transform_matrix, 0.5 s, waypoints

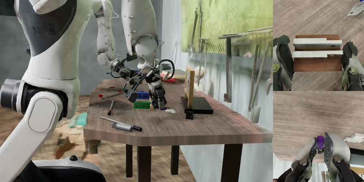R 402 -225 59, 29 4 -96, -17 99 -1, 11. L 358 289 63, 71 -52 -47, -61 -79 -7, 70. Camera 214 -1083 336, 10 97 -24, 99 -11 0
right matrix: -0.942 -0.171 0.290 0.402 -0.166 0.985 0.040 -0.225 -0.293 -0.011 -0.956 0.059; gripper: 0.011
left matrix: 0.337 -0.614 0.714 0.358 -0.339 -0.787 -0.516 0.289 0.878 -0.068 -0.473 0.063; gripper: 0.070

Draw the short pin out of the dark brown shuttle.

right matrix: -0.968 -0.001 0.250 0.407 -0.001 1.000 -0.001 -0.267 -0.250 -0.001 -0.968 0.025; gripper: 0.000
left matrix: 0.414 -0.497 0.763 0.349 -0.242 -0.868 -0.434 0.311 0.878 -0.005 -0.479 0.035; gripper: 0.029
